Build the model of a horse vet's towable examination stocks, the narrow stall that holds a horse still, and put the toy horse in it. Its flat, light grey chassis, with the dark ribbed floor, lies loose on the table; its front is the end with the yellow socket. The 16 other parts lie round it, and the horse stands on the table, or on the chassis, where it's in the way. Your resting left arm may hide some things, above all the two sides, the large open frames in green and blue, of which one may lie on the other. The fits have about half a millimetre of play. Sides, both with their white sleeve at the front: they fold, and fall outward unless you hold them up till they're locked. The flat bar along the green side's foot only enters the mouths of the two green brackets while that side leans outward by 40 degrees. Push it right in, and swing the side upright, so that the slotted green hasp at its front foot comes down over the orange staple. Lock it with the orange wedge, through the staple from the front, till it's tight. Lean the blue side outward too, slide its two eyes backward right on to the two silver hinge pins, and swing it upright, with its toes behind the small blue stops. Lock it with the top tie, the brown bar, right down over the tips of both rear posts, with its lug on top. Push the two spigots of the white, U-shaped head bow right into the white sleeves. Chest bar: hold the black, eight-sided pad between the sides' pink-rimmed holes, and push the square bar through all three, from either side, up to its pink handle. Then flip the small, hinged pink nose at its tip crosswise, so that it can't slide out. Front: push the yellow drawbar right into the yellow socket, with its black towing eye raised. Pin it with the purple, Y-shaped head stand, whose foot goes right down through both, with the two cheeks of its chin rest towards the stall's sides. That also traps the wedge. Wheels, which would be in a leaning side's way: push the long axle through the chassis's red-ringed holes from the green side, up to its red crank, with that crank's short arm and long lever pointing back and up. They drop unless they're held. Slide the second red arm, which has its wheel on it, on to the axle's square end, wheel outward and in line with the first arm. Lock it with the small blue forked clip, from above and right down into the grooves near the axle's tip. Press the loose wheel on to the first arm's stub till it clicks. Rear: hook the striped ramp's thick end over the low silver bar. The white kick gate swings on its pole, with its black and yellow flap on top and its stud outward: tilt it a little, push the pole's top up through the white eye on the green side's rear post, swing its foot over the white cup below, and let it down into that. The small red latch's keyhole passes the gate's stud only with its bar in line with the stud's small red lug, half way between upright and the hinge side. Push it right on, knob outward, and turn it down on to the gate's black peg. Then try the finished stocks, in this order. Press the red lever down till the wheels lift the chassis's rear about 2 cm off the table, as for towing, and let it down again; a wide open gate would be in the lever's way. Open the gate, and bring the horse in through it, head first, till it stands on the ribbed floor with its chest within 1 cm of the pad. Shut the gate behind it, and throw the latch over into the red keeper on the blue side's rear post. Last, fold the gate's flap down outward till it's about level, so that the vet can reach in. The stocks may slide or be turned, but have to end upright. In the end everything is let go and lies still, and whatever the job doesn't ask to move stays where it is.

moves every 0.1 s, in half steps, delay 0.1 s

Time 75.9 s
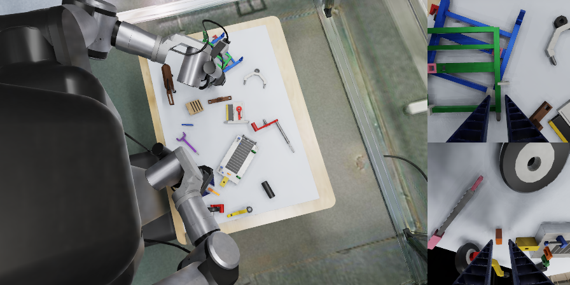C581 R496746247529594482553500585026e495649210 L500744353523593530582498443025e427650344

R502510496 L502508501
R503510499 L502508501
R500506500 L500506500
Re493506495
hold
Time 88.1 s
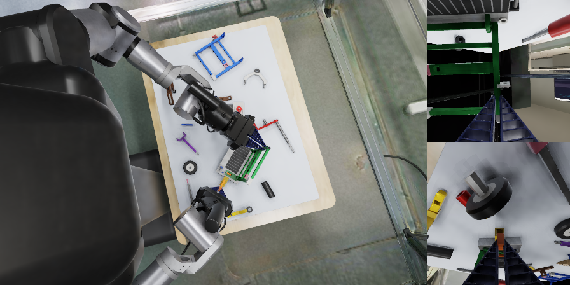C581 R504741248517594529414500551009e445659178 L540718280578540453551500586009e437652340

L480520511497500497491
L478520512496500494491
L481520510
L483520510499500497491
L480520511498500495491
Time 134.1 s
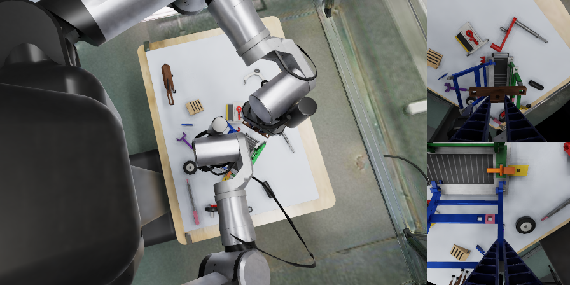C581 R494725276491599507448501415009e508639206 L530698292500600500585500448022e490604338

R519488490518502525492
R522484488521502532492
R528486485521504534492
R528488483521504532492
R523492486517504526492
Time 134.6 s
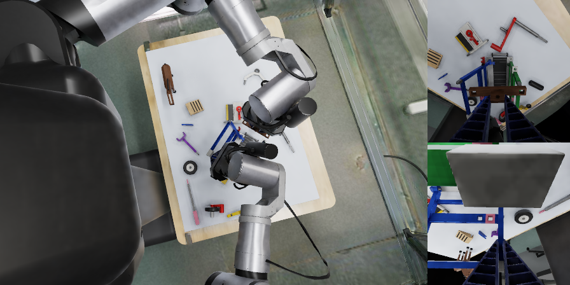C581 R498722273468592522448502414009e510638197 L530698292500600500585500448022e490604338

R520496489513504521492
R515498491509502515492
R511498494506502511492
R509500493506502511492
R509500493506502511492
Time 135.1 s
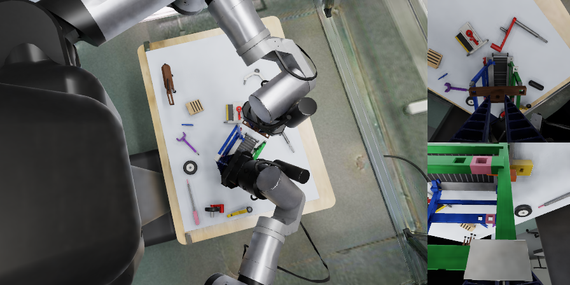C581 R502720271454583532447503415009e509639194 L530698292500600500585500448022e490604338

R509500495506502511492
R509500495504502510492
R509500495504502510492
R507500494505500509492
R506500496503500508492
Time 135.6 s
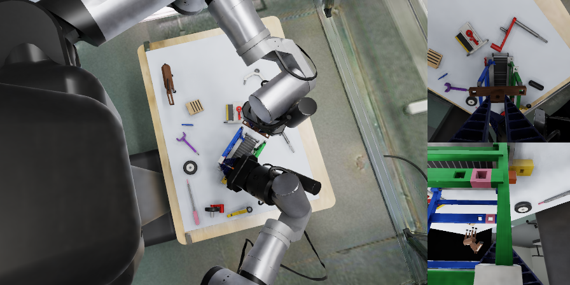C581 R504720270447576537446503416009e509640197 L530698292500600500585500448022e490604338

R506500496503500508492
R506500496504502506492
R503502497
hold
hold
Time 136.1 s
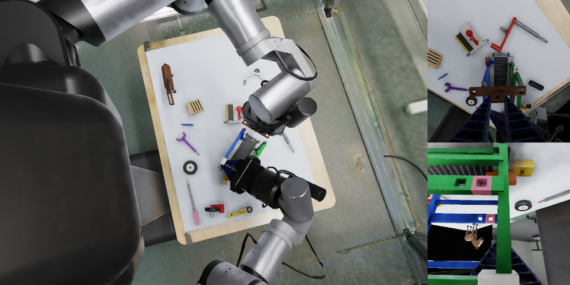C581 R506720269444573539446503416009e509640200 L530698292500600500585500448022e490604338

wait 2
L500506494498502499490
L500508489
L500510489
L500510494500502500490
L499510493
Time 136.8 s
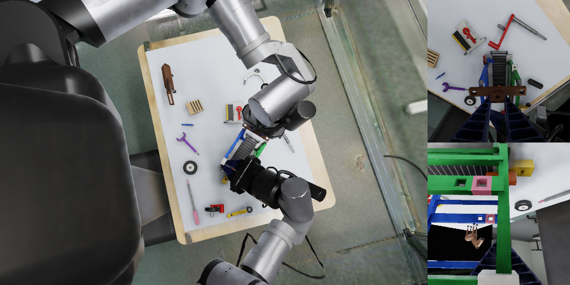C581 R506720269444573539446503416009e509640200 L530699290500600499585499447022e490604337

L499510493
L499510491
L499506497
hold
hold
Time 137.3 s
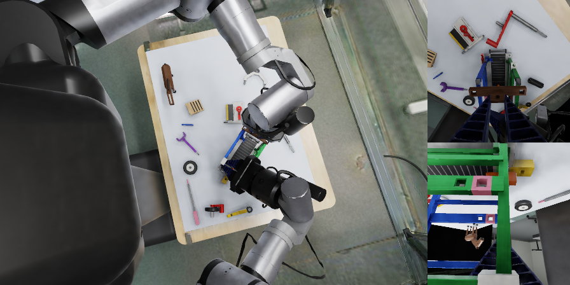C581 R506720269444573539446503416009e509640200 L530700288500600499584499446022e491606336

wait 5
L502506501500502500490
L504514500501504503490
L504516500
L500512500
L498508499
L501508498
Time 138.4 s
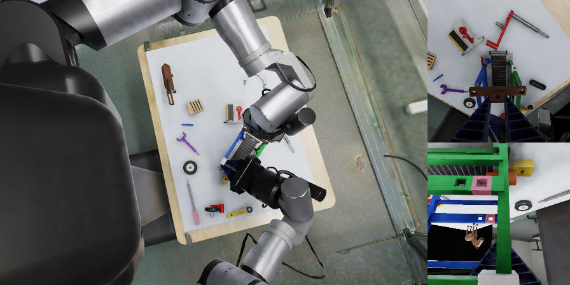C581 R506720269444573539446503416009e509640200 L531703289499600500583501445022e491607334

L501508498
L500510500
L500508500
L500508500
L500508500
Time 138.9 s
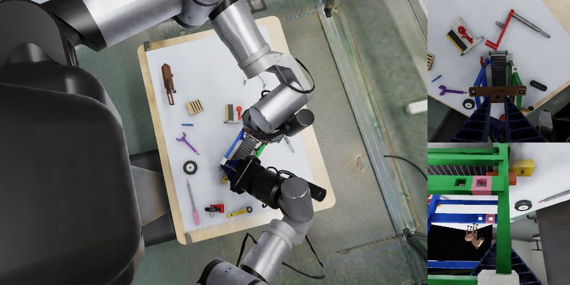C581 R506720269444573539446503416009e509640200 L531705289499600500583501445022e491608334

L500510500
L500510500
L500508500
L500508500
L500510500
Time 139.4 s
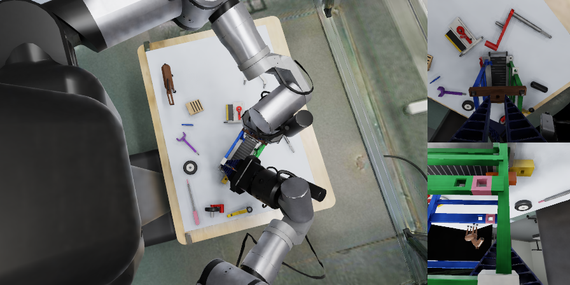C581 R506720269444573539446503416009e509640200 L531707289499600500583501445022e491609333

L500510500
L498508499
L498502499
L498498499
L498496499
hold
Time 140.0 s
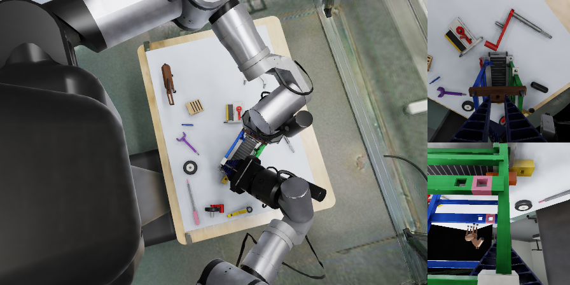C581 R506720269444573539446503416009e509640200 L531707289499600500583501445022e491610333

L500502500
L500506500
L500508500
L500500500
hold
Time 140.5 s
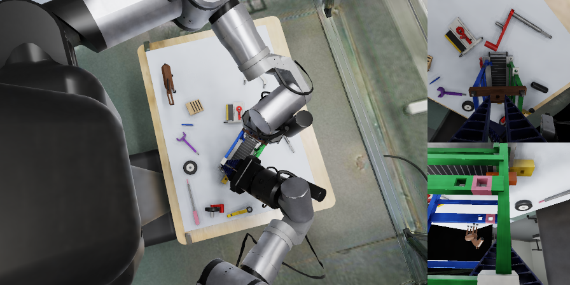C581 R506720269444573539446503416009e509640200 L531707289499600500583501445022e491610333

L500498500
hold
hold
hold
hold
hold
L500502500
L500504500
L500504500
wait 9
R500500500499500502515 L500502500500500500514
R500500500499500502515 L500500500500500500508
R500498500499500502512 L500500500500500500506
R497496501
R509480493 L500484500
R523464486502498501500 L498468499
